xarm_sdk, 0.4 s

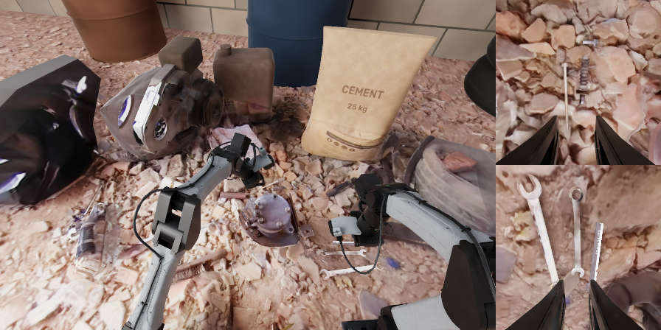R 241 -293 111, -2 2 -100, 100 -3 -2, 25. L 503 -17 101, 22 -55 -80, -93 -37 0, 35. Camera -51 41 850, 64 -2 -77, -5 -100 -2
right.set_servo_cartesian([241.2, -293.1, 111.0, -178.7, -1.3, 88.1])
right.set_gripper_position(218)
left.set_servo_cartesian([502.5, -16.9, 100.6, -179.9, -36.5, -68.5])
left.set_gripper_position(306)

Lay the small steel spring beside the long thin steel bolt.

right.set_servo_cartesian([240.9, -293.2, 111.1, -178.7, -1.3, 88.1])
right.set_gripper_position(228)
left.set_servo_cartesian([486.9, 6.0, 128.1, -180.7, -37.1, -69.5])
left.set_gripper_position(305)
